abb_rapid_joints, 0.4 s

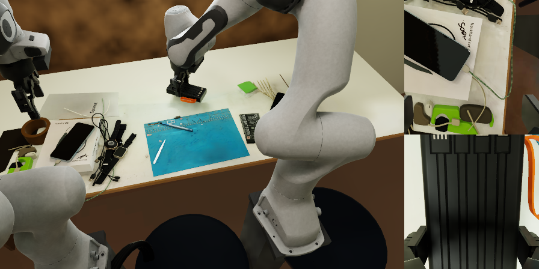R joints -18 34 36 -117 -32 141 122, 559 -124 64, -1 0 -100, -79 62 1, 65. L joints 0 -40 0 -155 1 112 45, 319 312 304, -4 2 -100, -100 1 5, 85. Camera -337 37 849, 62 -17 -76, -26 -96 0
T_ROB_R: MoveAbsJ [-17.8,34.2,36.3,-116.8,-31.6,140.6,122.4], vmax, fine, tool0;
T_ROB_R: g_MoveTo 65.3;
T_ROB_L: MoveAbsJ [-0.1,-40.3,-0.4,-154.7,1.0,111.8,44.8], vmax, fine, tool0;
T_ROB_L: g_MoveTo 84.9;

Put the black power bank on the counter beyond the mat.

T_ROB_R: MoveAbsJ [-14.0,40.3,33.1,-111.3,-34.6,141.2,124.1], vmax, fine, tool0;
T_ROB_R: g_MoveTo 25.2;
